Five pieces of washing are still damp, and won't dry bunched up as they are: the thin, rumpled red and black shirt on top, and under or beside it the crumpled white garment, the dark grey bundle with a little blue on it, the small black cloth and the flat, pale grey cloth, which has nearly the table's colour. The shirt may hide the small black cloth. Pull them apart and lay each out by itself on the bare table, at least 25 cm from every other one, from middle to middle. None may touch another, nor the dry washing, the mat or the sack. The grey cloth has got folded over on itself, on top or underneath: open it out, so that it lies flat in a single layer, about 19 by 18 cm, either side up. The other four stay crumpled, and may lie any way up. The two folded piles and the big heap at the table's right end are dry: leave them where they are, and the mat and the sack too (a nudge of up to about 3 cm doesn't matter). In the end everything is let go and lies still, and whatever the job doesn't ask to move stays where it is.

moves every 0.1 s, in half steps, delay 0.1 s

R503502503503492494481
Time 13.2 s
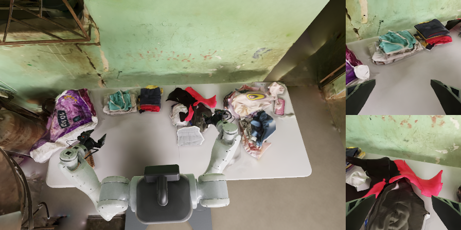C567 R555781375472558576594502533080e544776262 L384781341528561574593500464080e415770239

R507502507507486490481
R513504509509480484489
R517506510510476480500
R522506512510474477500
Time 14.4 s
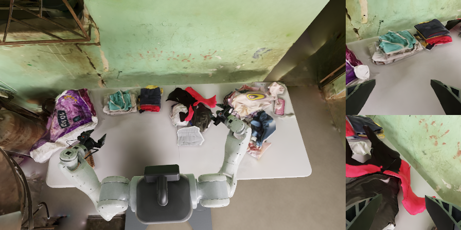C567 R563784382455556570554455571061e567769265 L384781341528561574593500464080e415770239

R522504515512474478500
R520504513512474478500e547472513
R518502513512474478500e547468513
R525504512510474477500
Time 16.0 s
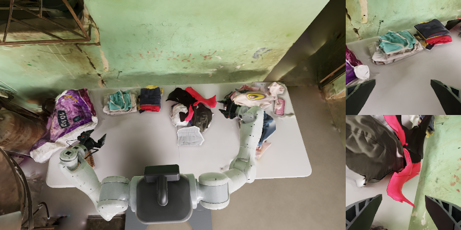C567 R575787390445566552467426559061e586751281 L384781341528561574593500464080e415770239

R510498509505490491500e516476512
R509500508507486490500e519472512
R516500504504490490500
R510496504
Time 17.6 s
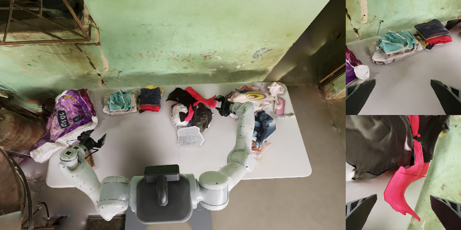C567 R569800401446568550457427553076e583747292 L384781341528561574593500464080e415770239

R485510511e503488511
R486510509e508484510
R499508507
R499504510
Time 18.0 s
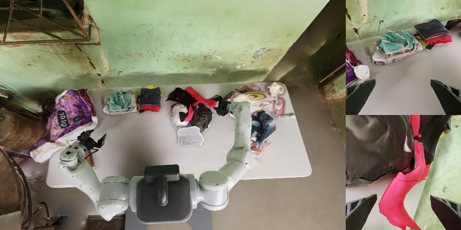C567 R567802402445567550457426553076e582746294 L384781341528561574593500464080e415770239

R493508507
R489508506
R492508506e505488507
R492508506e506484508
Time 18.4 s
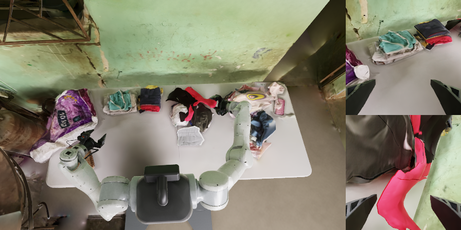C567 R564804403445567550458426553076e582746295 L384781341528561574593500464080e415770239

R504500504500500497460
R504496504500502500460
R500498503500502500460
R499500501500500500460
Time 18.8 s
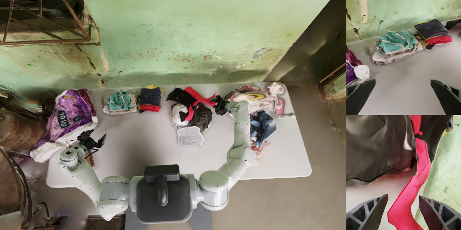C567 R565805404446568550457427553032e583744296 L384781341528561574593500464080e415770239

R499500499500500500469
R499500499500500500481
R499500499500500500481
R500500500500500500481
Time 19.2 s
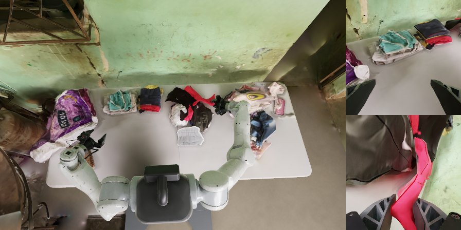C567 R565805404446568550457427553020e583744296 L384781341528561574593500464080e415770239

hold
hold
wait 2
R493466499
R489432498
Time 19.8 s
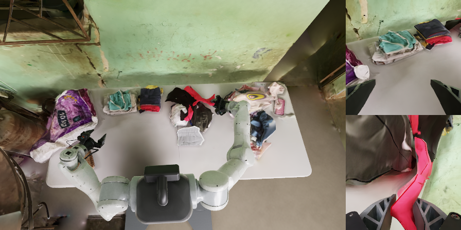C567 R564803404446568549458427554020e584743295 L384781341528561574593500464080e415770239

R484400496
R483390492501498499490
R478384488504494498490
R477384487504492498490
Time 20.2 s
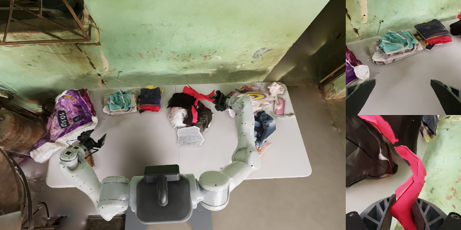C567 R559782402445568549457427553020e589740292 L384781341528561574593500464080e415770239

R471384484506488500490
R467380483508486500490
R465384479507486498490
R461386475508482500490
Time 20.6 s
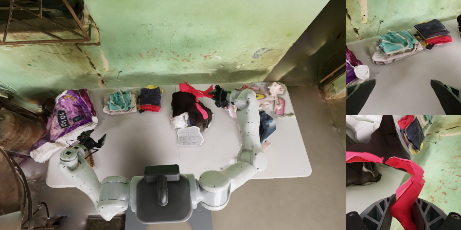C567 R552759397440566545452426547020e593733291 L384781341528561574593500464080e415770239

R456388471510480498490
R455390470510478498490
R450390468511476499490
R447392466511476499490
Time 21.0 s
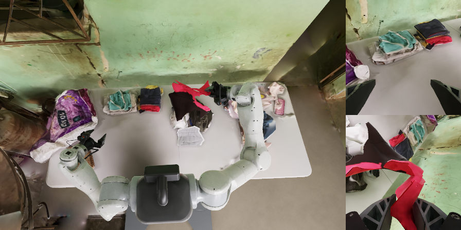C567 R542738390433564538446423535020e595727293 L384781341528561574593500464080e415770239

R440402456511476499490e510454509
R434408451511474499490e510452507
R447430454510478498490
R450446460508482500490
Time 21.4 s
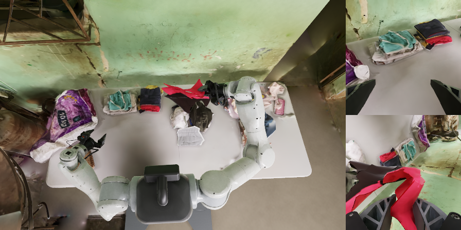C567 R530721381427562529441422520020e596720295 L384781341528561574593500464080e415770239

R448462459506484500490
R463474472506488500490e510474495
R462484468506488500490e511474491
R461480459507488498490
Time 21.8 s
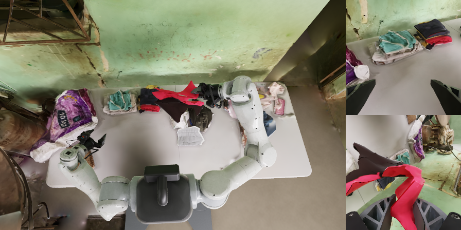C567 R521717374425562524439422512020e596717295 L384781341528561574593500464080e415770239

R447480452506484500490
R462490468503488500490
R460496466504488501490
R451500456506486500490e505490494
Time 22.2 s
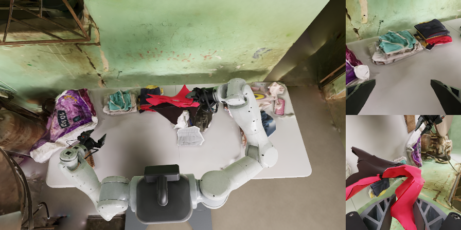C567 R512714366423561519439421503020e597716295 L384781341528561574593500464080e415770239

R445504450506484500490e504492496
R467500468504490498490
R463504466503490500490
R451508456503488500490
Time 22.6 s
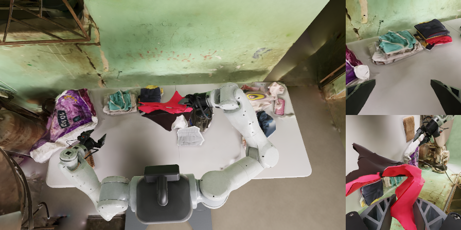C567 R503715358421560514439421496020e597716295 L384781341528561574593500464080e415770239

R444510449504486498490
R462508465503490500490
R460510464503490500490
R453514457503488500490
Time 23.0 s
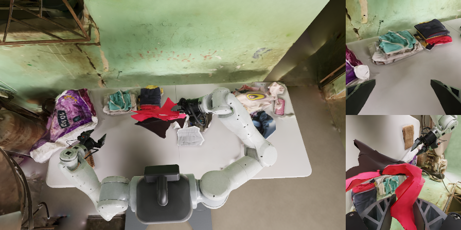C567 R495717350421561510439422489020e596717296 L384781341528561574593500464080e415770239

R444514449504484501490
R462510465503490500490
R461514462503490500490
R454518455503490500490
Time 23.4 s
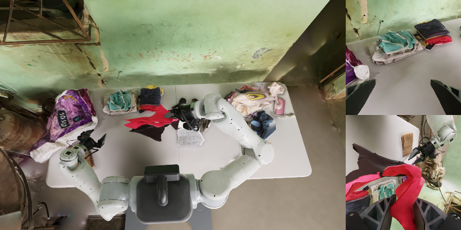C567 R486719342420560505440422482020e594719298 L384781341528561574593500464080e415770239

R446524446503488500490
R463516461501490501490
R464518462500492500490
R458526457503492500490
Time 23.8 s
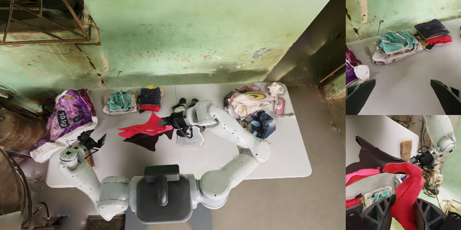C567 R478723334420561501441423478020e591722301 L384781341528561574593500464080e415770239

R451530444503488500490
R466520461500492500490
R466522463501494501490
R460532458501494501490
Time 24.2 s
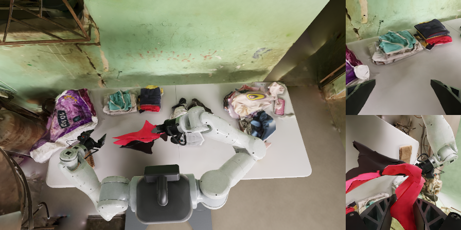C567 R470728326420561499442423473020e588726303 L384781341528561574593500464080e415770239

R455538446500492500490e471540511
R470524462e476532508
R467532468499494501490
R463550475
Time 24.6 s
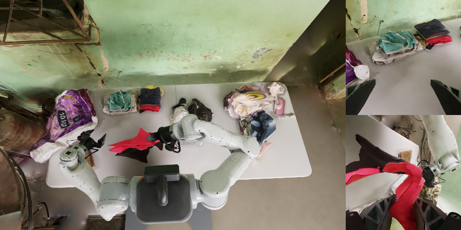C567 R463735319421561497443424470020e583731305 L384781341528561574593500464080e415770239

R457556467499494501490
R471534476
R483534506
R490544537501502501490
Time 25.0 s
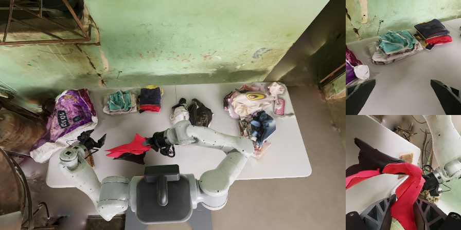C567 R457744316420560495444423468020e580737304 L384781341528561574593500464080e415770239

R492556547
R496536526
R500532530497504500490
R502538548
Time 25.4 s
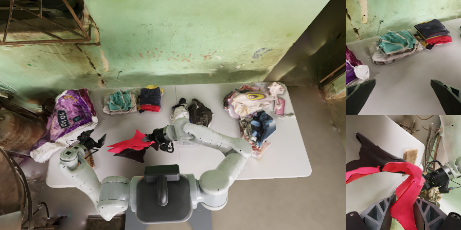C567 R456752324420560497443423470020e579740303 L384781341528561574593500464080e415770239

R506548556499504499490
R503532538e491520492
R502536534499504501490e491522489
R501546541
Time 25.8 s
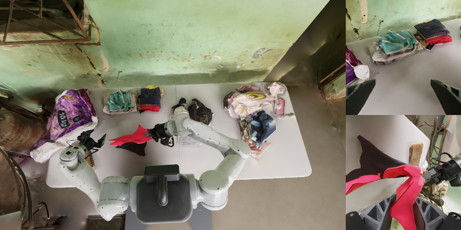C567 R457759334420560499443423471020e578743302 L384781341528561574593500464080e415770239

R506558546497504500490
R503540532
R503542527497502500490
R502552534497502503490
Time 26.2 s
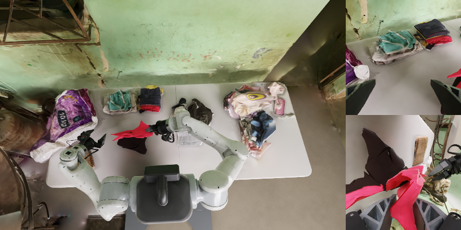C567 R458768342419559500443423472020e576746300 L384781341528561574593500464080e415770239

R503564538496504502490
R501546523
R498544520499502501490
R499554528
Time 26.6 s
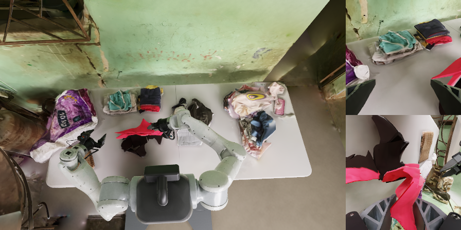C567 R459778349419558502443422474020e574749299 L384781341528561574593500464080e415770239

R503568532496504502490e489504506
R501546520e496494510
R505544524
R503552530
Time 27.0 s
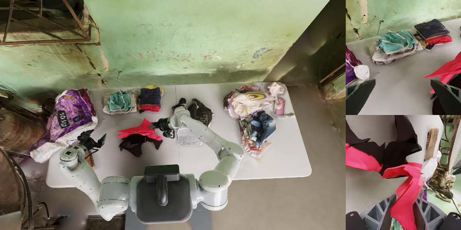C567 R460789355418557502444421476020e572751300 L384781341528561574593500464080e415770239

R501560523500502500490
R499550516
R499528507e498490514
R497522506e499484516
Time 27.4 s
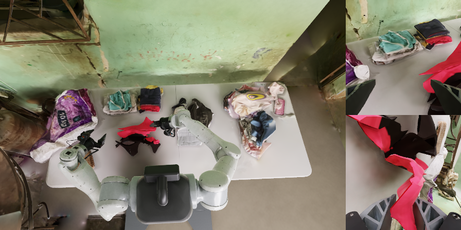C567 R459799358418557503444420477020e569752301 L384781341528561574593500464080e415770239

R503522514
R505526513500502500490
R500522506
R500522503
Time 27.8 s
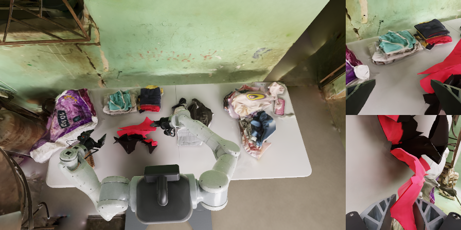C567 R460802361417556504445420477020e568750303 L384781341528561574593500464080e415770239

R500520500e498488511
R500518500e501486514
R503510508
R503508511
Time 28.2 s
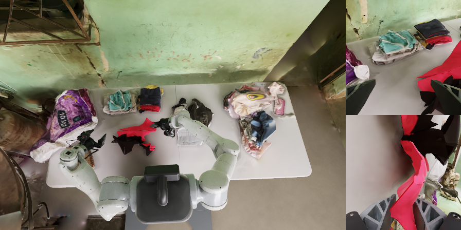C567 R460805361418557503444420478020e568749304 L384781341528561574593500464080e415770239

R500510506
R497506503
hold
hold
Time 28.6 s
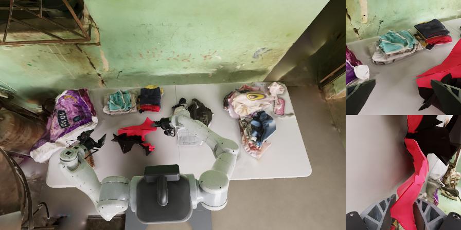C567 R460807361418556503444420478020e567749304 L384781341528561574593500464080e415770239

hold
hold
R500500500500500500540
R500500500500500500540
R500500500500500500540
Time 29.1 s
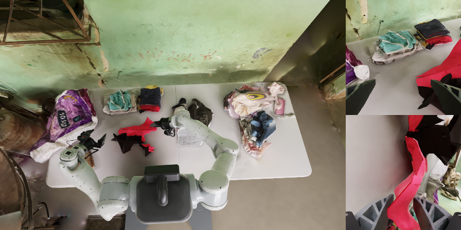C567 R460807362418557503444420477047e567749304 L384781341528561574593500464080e415770239

R500500500500500500533
R500500500500500500519
R500500500500500500508
hold
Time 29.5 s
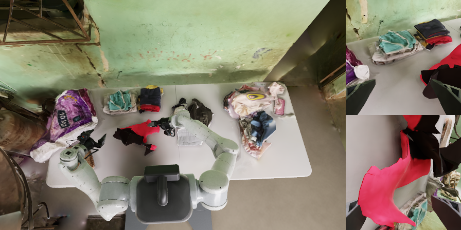C567 R460807362418556503444420477079e567749304 L384781341528561574593500464080e415770239

hold
hold
R523484499
R545468498
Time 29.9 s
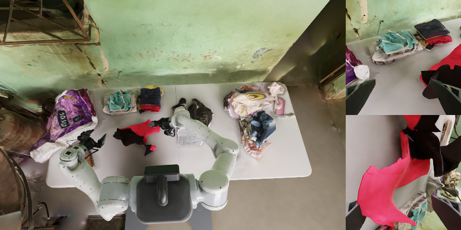C567 R461806361417556503445420477079e569748304 L384781341528561574593500464080e415770239

R568450505494508497500
R577438508491514495500
R564442510487520494500
R549454512481526491500
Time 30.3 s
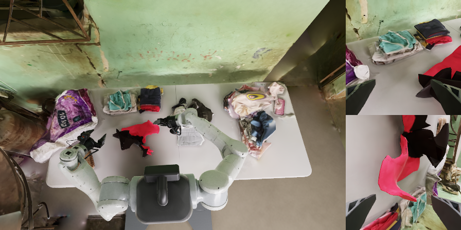C567 R474795362420559506440420489079e578743301 L384781341528561574593500464080e415770239

R536458511480526492500e531466499
R532456513483526492500e527466500
R532458515484526491500
R527458511483524492500
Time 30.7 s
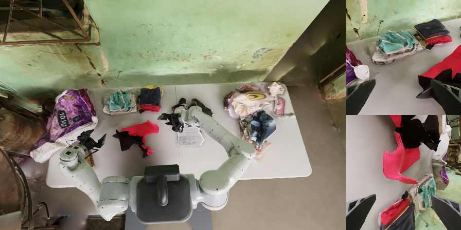C567 R480788364426566512436425514079e584738300 L384781341528561574593500464080e415770239

R523464510484520494500
R519468509490516496500
R509482505496508499500
R504492501
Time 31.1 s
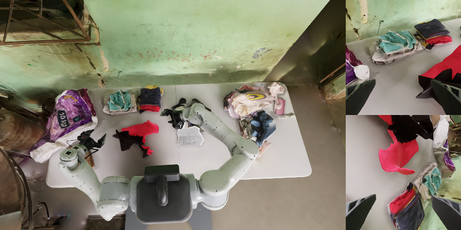C567 R484782366429569515436429528079e586735300 L384781341528561574593500464080e415770239

hold
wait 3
R509496505494506497500
R519496509488514495500
R529492518484522494500
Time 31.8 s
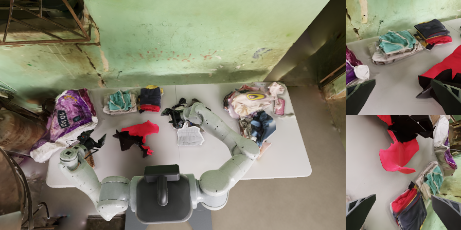C567 R486782366431571515436431534079e586734300 L384781341528561574593500464080e415770239

R535492521480526492500
R538490524480528492500
R538490524480528492500
R539490525480528492500
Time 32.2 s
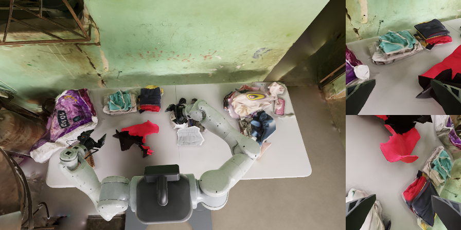C567 R494781370439578516441442557079e586732302 L384781341528561574593500464080e415770239

R538490527481528491500
R535490524480528492500
R534488522480528492500
R535490524480528492500
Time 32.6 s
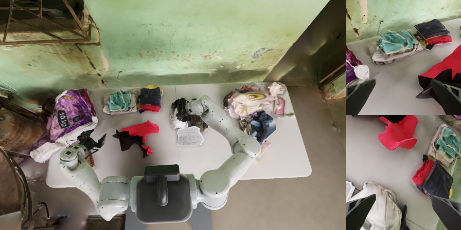C567 R502780374448584515452457576079e585729304 L384781341528561574593500464080e415770239

R534488522480526492500
R535492524478526491500
R535494524480528492500
R535502524480528492500
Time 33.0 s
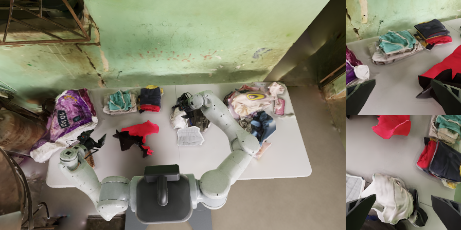C567 R510778379456589511467473590079e583727307 L384781341528561574593500464080e415770239

R538508521480526492500
R520504513488516495500
R516506512490512496500
R520510510488514495500
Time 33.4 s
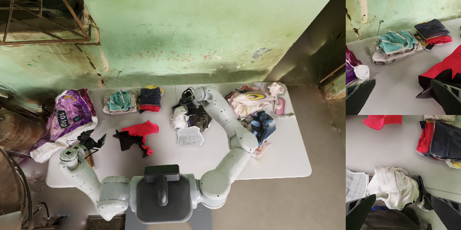C567 R516780382461592507479484597079e581725310 L384781341528561574593500464080e415770239

R522510512490516496500e495478512
R516508509491512498500e498474511
R515500511497506497500
R510498509497506497500
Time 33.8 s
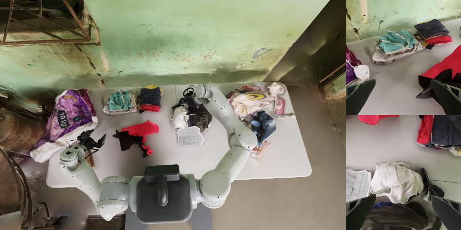C567 R520781383463593504487491599079e580723312 L384781341528561574593500464080e415770239

R509506505496506499500
R509508505496506499500
R509508502496506499500e499482507
R507506504494504497500e499480507
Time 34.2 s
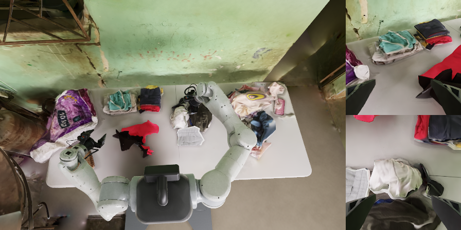C567 R521783383464593502491495599079e579722312 L384781341528561574593500464080e415770239

R513500509498506496500
R505498507
hold
hold
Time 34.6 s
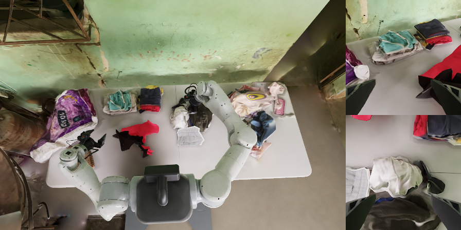C567 R522783385465594502493495600079e579720313 L384781341528561574593500464080e415770239

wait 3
R496530499
R489558498
R481576491
R480570492
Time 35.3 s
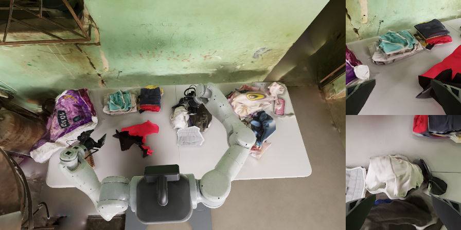C567 R521791385466594503494494600079e578723313 L384781341528561574593500464080e415770239

R484544494
R486536495
R486534501
R487536496
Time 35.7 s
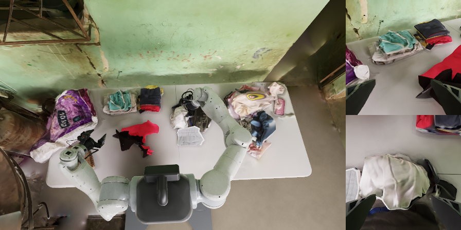C567 R518800385466594503494495600079e575726314 L384781341528561574593500464080e415770239

R491522498
R491518498
R492518500
R491520498
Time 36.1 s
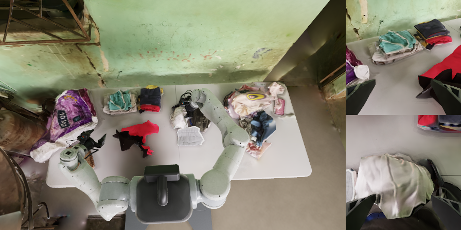C567 R517804385466594503494495600079e574728314 L384781341528561574593500464080e415770239

R494516497
R496514499
R494514500
R493514499
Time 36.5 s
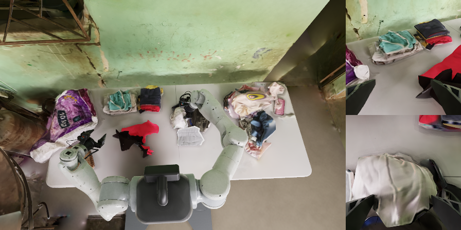C567 R516806385466594502494495600079e572729314 L384781341528561574593500464080e415770239

R493512499
R496508499497500500460
R499506499497500500460
R499502499500498500460
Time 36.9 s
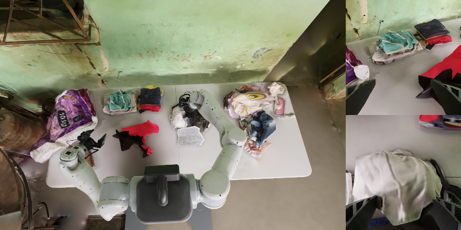C567 R516808385466594502494496600047e571730315 L384781341528561574593500464080e415770239

R497500497500498500460
R499500499500500500467
R500500500500500500484
hold
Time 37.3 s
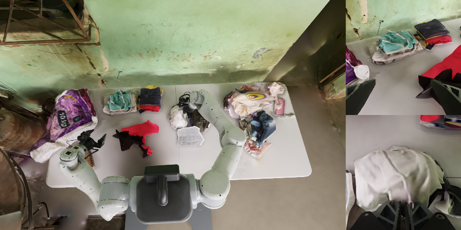C567 R515808384466594502494496600000e571730315 L384781341528561574593500464080e415770239

hold
hold
hold
hold
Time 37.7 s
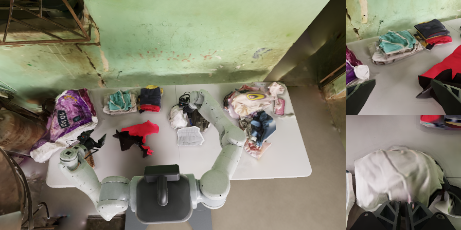C567 R515808384466594502493496600000e571730315 L384781341528561574593500464080e415770239

hold
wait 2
R500500500500500500540
R500500500500500500540
R500500500500500500540
